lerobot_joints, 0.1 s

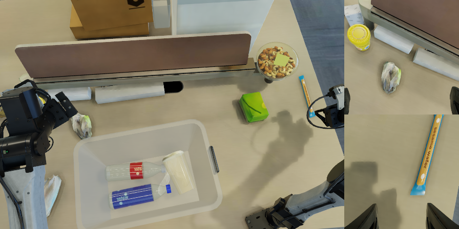R joints -61 104 80 -48 -30 -56, 269 -619 115, 56 1 -83, 0 -100 -1, 47. L joints -9 111 127 -62 -7 -20, 498 248 318, 71 0 -70, 17 -97 17, 97. Camera 112 30 951, 37 -14 -92, -35 -94 0
{"right_j1.pos": -60.8, "right_j2.pos": 104.3, "right_j3.pos": 80.0, "right_j4.pos": -47.7, "right_j5.pos": -29.8, "right_j6.pos": -56.0, "right_grip.pos": 48, "left_j1.pos": -9.2, "left_j2.pos": 110.9, "left_j3.pos": 127.4, "left_j4.pos": -61.8, "left_j5.pos": -6.5, "left_j6.pos": -20.3, "left_grip.pos": 99}

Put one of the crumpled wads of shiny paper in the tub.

{"right_j1.pos": -60.8, "right_j2.pos": 104.3, "right_j3.pos": 80.0, "right_j4.pos": -47.7, "right_j5.pos": -29.8, "right_j6.pos": -56.0, "right_grip.pos": 49, "left_j1.pos": -6.7, "left_j2.pos": 118.6, "left_j3.pos": 133.2, "left_j4.pos": -62.8, "left_j5.pos": 0.1, "left_j6.pos": -12.6, "left_grip.pos": 100}
